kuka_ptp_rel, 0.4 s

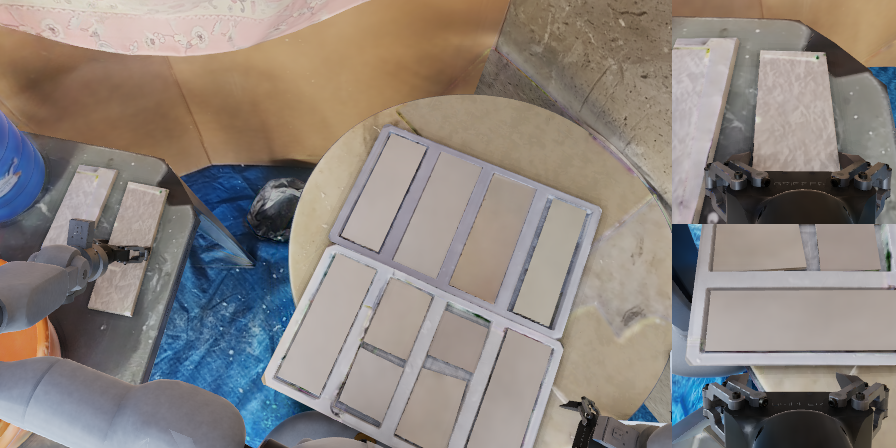R joints -7 1 -58 120 17 -19 -55, 272 -293 102, 1 34 -94, 100 -1 1, 102. L joints 27 11 74 -84 -103 1 8, 277 692 6, 48 13 -87, 26 -96 0, 102. Camera 73 68 1261, 33 15 -93, 42 -91 0

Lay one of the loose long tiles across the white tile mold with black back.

L: PTP_REL {A1 -0.04, A2 -0.02, A3 0.01, A4 -0.15, A5 -0.01, A6 0.00, A7 0.22}
L: GRIP(81.9)
